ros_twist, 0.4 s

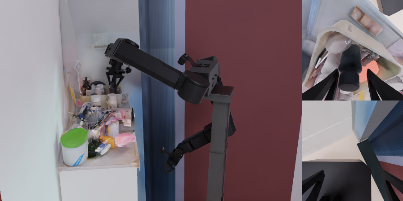R 331 -160 -462, 47 0 -89, 0 -100 0, 99. L 620 -13 109, 13 18 -98, -87 49 -3, 48. Base. Camera -229 1730 716, 32 -88 -34, -94 -34 0

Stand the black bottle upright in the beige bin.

right_twist: {linear: {x: 0.000, y: 0.000, z: 0.000}, angular: {x: 0.00, y: 0.00, z: 0.00}}
right_gripper: {position: 0.099}
left_twist: {linear: {x: -0.002, y: -0.009, z: 0.072}, angular: {x: -0.04, y: -0.09, z: 0.01}}
left_gripper: {position: 0.049}
cmd_vel: {linear: {x: 0.000, y: 0.000}, angular: {z: 0.000}}
